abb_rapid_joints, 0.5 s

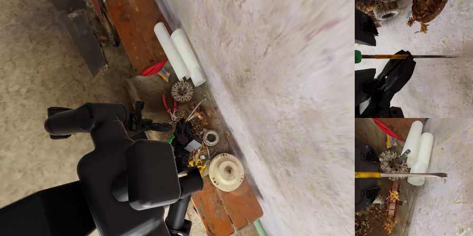R joints 4 -18 45 -135 -53 48 -35, 273 150 184, 50 69 -52, 54 -72 -44, 9. L joints 53 21 -1 -105 74 3 -61, 186 158 153, 79 -58 19, -34 -16 93, 39. Camera 164 18 1130, 8 17 -98, 90 -43 0
T_ROB_R: MoveAbsJ [3.8,-17.8,45.1,-134.8,-53.0,47.8,-34.8], vmax, fine, tool0;
T_ROB_R: g_MoveTo 9.3;
T_ROB_L: MoveAbsJ [53.3,20.5,-1.1,-105.2,73.7,2.6,-61.3], vmax, fine, tool0;
T_ROB_L: g_MoveTo 39.3;

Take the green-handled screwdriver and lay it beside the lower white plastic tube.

T_ROB_R: g_MoveTo 0.0;
T_ROB_L: MoveAbsJ [49.6,20.0,-4.5,-107.5,74.2,2.9,-54.6], vmax, fine, tool0;
T_ROB_L: g_MoveTo 33.5;
